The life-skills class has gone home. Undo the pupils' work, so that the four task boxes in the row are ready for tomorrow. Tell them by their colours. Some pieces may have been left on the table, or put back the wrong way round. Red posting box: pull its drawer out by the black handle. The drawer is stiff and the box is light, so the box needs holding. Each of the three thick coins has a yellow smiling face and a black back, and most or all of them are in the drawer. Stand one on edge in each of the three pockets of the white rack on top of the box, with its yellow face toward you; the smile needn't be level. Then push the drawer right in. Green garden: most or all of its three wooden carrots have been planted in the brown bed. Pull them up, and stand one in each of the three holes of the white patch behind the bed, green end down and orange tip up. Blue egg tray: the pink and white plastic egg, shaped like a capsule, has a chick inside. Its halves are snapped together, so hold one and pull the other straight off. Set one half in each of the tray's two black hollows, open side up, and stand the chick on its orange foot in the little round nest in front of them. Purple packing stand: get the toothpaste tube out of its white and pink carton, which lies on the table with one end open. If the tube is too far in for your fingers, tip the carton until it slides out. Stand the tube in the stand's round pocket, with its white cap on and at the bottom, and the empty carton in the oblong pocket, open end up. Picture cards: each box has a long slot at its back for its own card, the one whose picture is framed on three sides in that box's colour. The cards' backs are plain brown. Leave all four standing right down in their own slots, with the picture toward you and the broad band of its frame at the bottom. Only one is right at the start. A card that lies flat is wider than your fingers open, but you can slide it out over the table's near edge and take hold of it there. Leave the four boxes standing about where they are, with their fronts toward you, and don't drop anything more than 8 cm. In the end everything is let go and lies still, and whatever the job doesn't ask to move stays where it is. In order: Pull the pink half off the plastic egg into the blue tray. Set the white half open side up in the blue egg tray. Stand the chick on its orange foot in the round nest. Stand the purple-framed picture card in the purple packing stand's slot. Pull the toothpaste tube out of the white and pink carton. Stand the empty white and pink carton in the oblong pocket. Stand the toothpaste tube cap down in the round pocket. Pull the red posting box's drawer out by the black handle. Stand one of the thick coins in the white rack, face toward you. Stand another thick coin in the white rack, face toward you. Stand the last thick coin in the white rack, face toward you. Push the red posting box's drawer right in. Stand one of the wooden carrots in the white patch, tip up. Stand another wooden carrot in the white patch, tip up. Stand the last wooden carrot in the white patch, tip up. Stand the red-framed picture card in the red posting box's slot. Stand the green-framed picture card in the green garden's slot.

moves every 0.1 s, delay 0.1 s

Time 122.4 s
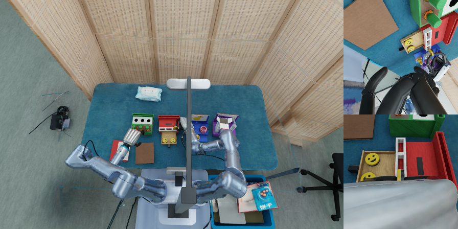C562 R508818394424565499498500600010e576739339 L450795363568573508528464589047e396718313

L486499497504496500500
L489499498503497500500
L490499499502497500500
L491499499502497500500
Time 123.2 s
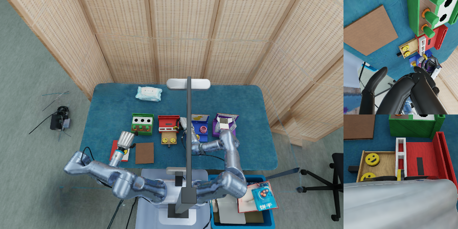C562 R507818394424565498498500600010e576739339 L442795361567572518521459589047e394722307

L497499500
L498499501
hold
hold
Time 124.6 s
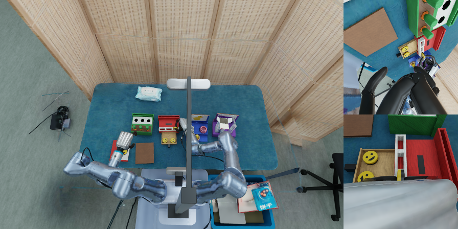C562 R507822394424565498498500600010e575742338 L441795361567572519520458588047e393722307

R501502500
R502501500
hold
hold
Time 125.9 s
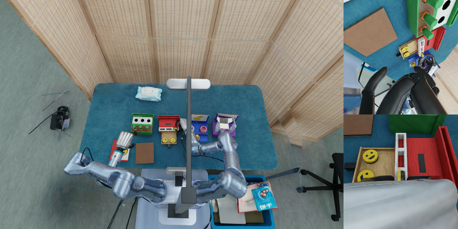C562 R507822394424564498498500600021e575742337 L441795361567572519520458588047e393722307

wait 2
R494488500 L498502508498496498500
R490476500 L497504516494493496500
R488470500503496498500 L498505525490490494500
R489472497504493496500 L498506530488488493500
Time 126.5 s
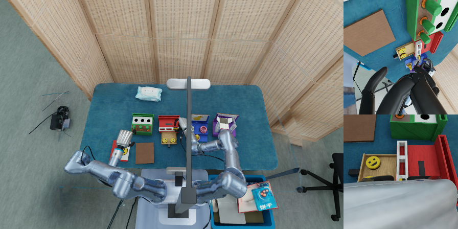C562 R504815393425566497495499600021e575738339 L440796367568570520509464593047e395720310

R493486494506489493500 L502506530487488493496
R498498493507486491500 L505507527486489493500
R501506491507485490496 L511507523486490493500
R500505492507485491500 L514506519485490493500
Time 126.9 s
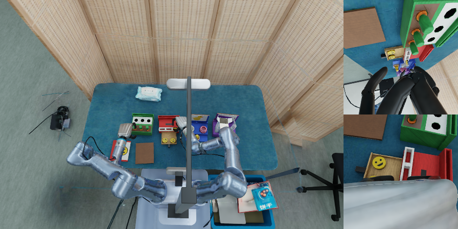C562 R502812391432573491480493598021e575733341 L440799377571568519492481598047e398714318

R500505492507485491500 L517504513485490493500
R501504493508485490500 L517502510486489493500
R500504493508485490500 L516500506486488493500
R500505492507485491500 L513498503487488493500
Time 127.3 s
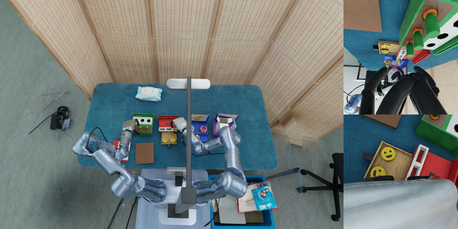C562 R502815387447584486455487588021e575731342 L446800383575564517473506596047e406705327

R500505492507485491495 L510496501488487493500
R501505493508485490495 L508495500488487493500
R500504493508485490500 L506493499488487493495
R500504493507485490500 L503492499489486493495
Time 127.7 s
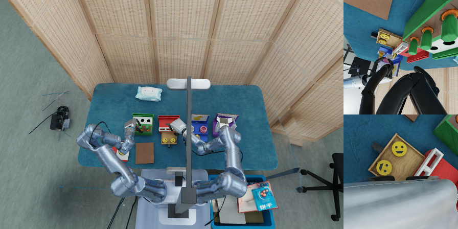C562 R502817384461591485438486577018e575729343 L449799383577560521458523588047e412697331

R500505492507485491495 L502492500489486493500
R501505493508485491495 L503493500488487493500
R501505492508484490500 L505494501487488492500
R500504493508484490500 L507495501486488492500
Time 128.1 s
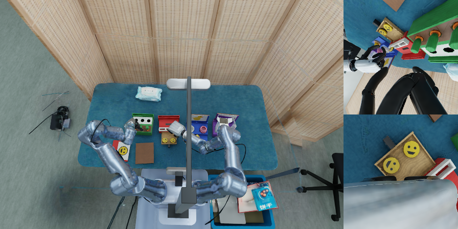C562 R502819380476596488421488560013e573726343 L449796383578558525446541573044e417688331

R500504493508485490500 L509496502486488492500
R500505492507485490500 L513497502485489491500
R500508492507486491500 L512496500486487491494
R501512494507486491500 L512494499488486490494
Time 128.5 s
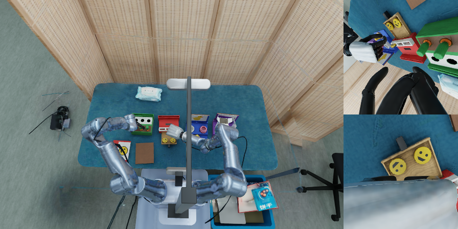C562 R502821377494600496407496538013e570724344 L452795383580555526440562551039e422684332

R500514495504491495500 L507494498491489492500
R499512498502496498500 L503496498494492495500
R500511499 L502497497496495496500
R500509499 L502498497497496497500
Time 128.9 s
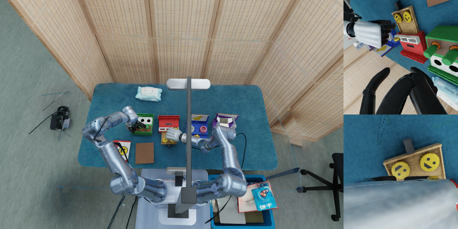C562 R502826376499600500404499530013e567726344 L454792382581551530441572537037e422686333

R501508499 L501498498497496497500
R500507500500499499500 L502498499498496497500
R500505500 L501499499499498498500
L501498498497497498500
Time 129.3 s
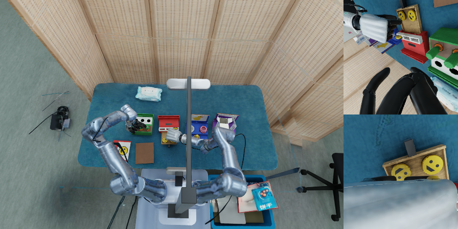C562 R502829375500600500404500529013e567728344 L454792382581549533442575532037e420686332

L501495498496494496500
L501497498498496497500
hold
hold
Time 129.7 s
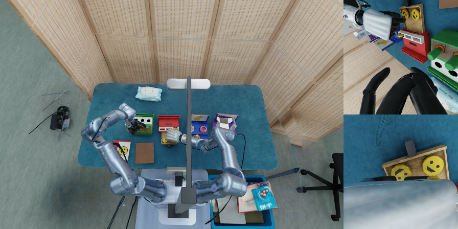C562 R502829375500600500404500529013e567729343 L454791381580548535442577527037e420686332

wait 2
R500505499
R500510499
R501510498
R501507499
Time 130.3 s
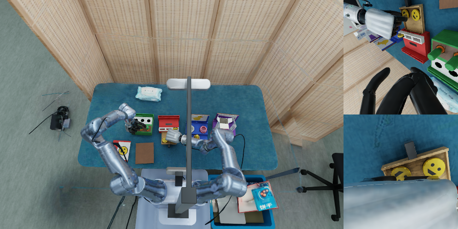C562 R502831375500600500404500529013e566730343 L454791381581548535443577527036e420686332

R500505500
R500504500
R499503502
R497503504
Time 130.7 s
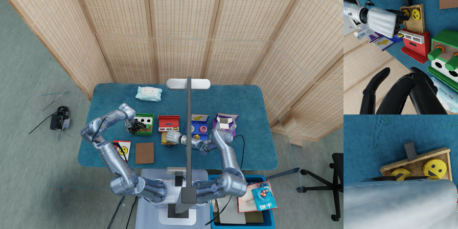C562 R501833375500600500404500529013e565733342 L454791381581548535443577527036e420686332

R495503506
R493503507
R492503508
R492503507
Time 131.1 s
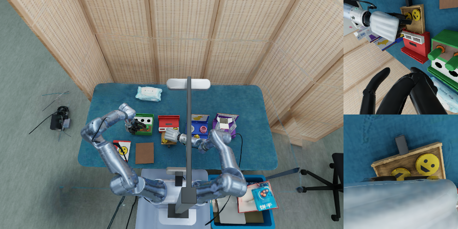C562 R499833379499600500404499529013e564733342 L454791381581548535443577527036e420686332

R496503503
R500503499
R501503498
R501497498498500500500
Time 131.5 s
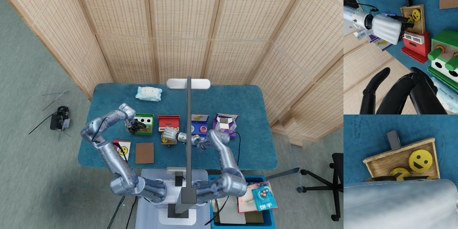C562 R497833380499600501404499529012e562733342 L454791381581548535443577527036e420686332

R501491498
R501491498494498501522
R500493500489497503522
R503495503492496502528
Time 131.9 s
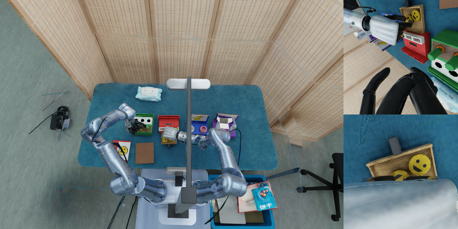C562 R497830378496599488404500527025e562731343 L454791381581548535443577527036e420686332

R502496503494496501521
R500498501497497501512
R500499502501498500505
hold
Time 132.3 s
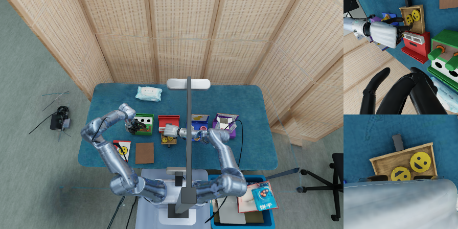C562 R497829380496599484403500524042e561730343 L454791381581548535443577527036e420686332

hold
hold
R500503500
R500506500
R500508499499501500500
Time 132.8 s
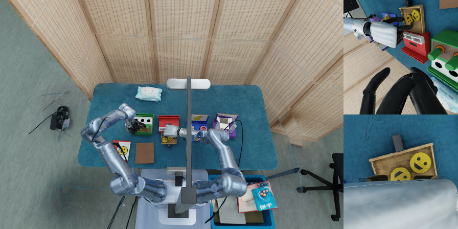C562 R497830380496599484403500524042e561731343 L454791381581548535443577527036e420686332

R500507499
R501507500
R501506500
R500503499
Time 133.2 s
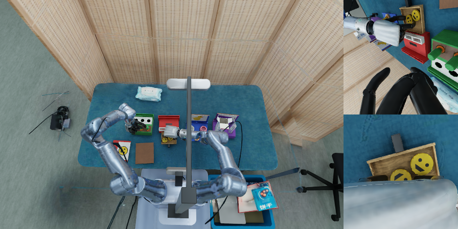C562 R497833379496598483403500525042e560733342 L454791381581548535443577527036e420686332

hold
R500500500500500500478
R500500500500501500478
R500500500500501500491
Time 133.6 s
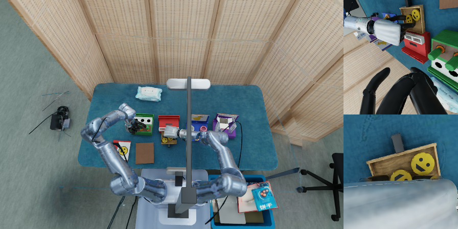C562 R497833379496598483403500525034e560734342 L454791381581548535443577527036e420686332

R500500500500500500494
R500500501500500500494
R500500501500500500494
R500500500500500500504
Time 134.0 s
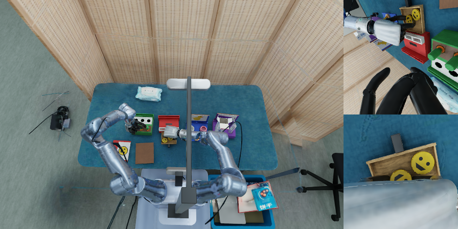C562 R497833379496598483403500525034e560734342 L454791381581548535443577527036e420686332

hold
hold
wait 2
R500487500
R500474500
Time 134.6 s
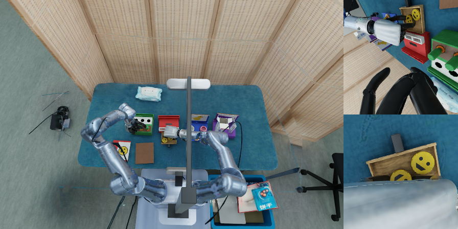C562 R497833379496598483403501525034e561733342 L454791381581548535443577527036e420686332

R499465503501505506500 L514499497
R499464503501510510500 L528498494
R500475500500511511500 L537498491499502500494
R499483501500509510500 L536499491499501500494
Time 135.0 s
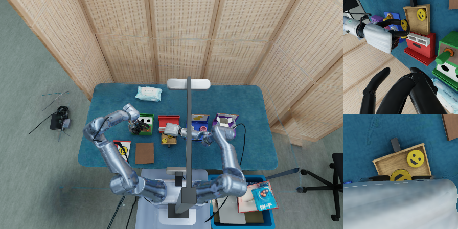C562 R497819380484598486406490534034e567725344 L463790380580547536443578526033e423686334

R500488500499508509500 L536499491
R500491502500505506500 L523499493
R500490502500506506500 L524500495
R500488501501508508500 L530502496
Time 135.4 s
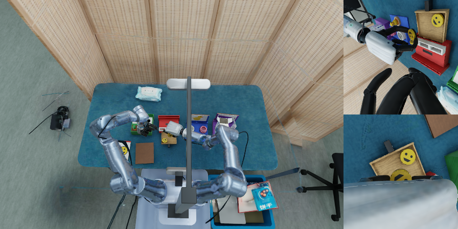C562 R497816380475596487411482541034e571726344 L474789377580547536443578526030e429685337

R499486501501509509500 L537502495
R499484501500510511500 L531505500
R499482500500512513500 L526509504
R500481501501513513500 L514506503
